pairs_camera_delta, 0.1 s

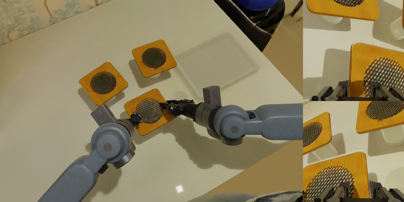R 49 8 908, -58 -17 79, 81 -23 54, 32. L -61 62 878, 12 -12 98, 78 -60 -17, 32. Camera 971, 0 -41 -91

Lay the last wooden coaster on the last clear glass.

R: position x=+26 y=-19 z=-17 rotation rx=-0.1 ry=-2.1 rz=-0.7 grip=-2 | L: position x=+47 y=-31 z=-11 rotation rx=+0.5 ry=+1.3 rz=+0.6 grip=-2
